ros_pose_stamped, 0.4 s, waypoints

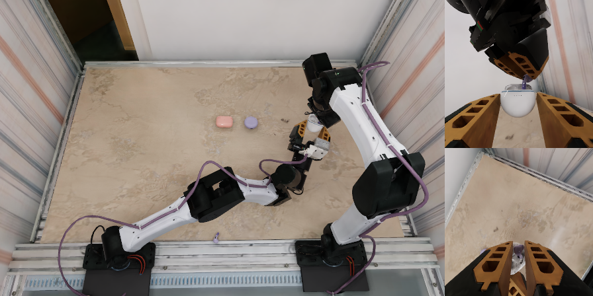R 348 -299 215, 31 -35 -88, -87 -48 -11, 15. L 330 -265 181, 85 -36 38, -30 -93 -22, 49. Camera -177 17 950, 49 -1 -87, -2 -100 1
right_pose: {position: {x: 0.3476, y: -0.2985, z: 0.2147}, orientation: {x: 0.828, y: -0.507, z: 0.230, w: 0.072}}
right_gripper: {position: 0.0148}
left_pose: {position: {x: 0.3296, y: -0.2654, z: 0.1805}, orientation: {x: 0.530, y: -0.175, z: 0.827, w: 0.067}}
left_gripper: {position: 0.0491}

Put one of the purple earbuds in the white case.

right_pose: {position: {x: 0.3465, y: -0.2959, z: 0.2115}, orientation: {x: 0.830, y: -0.507, z: 0.223, w: 0.071}}
right_gripper: {position: 0.0115}
left_pose: {position: {x: 0.3298, y: -0.2649, z: 0.1808}, orientation: {x: 0.528, y: -0.176, z: 0.828, w: 0.068}}
left_gripper: {position: 0.0063}
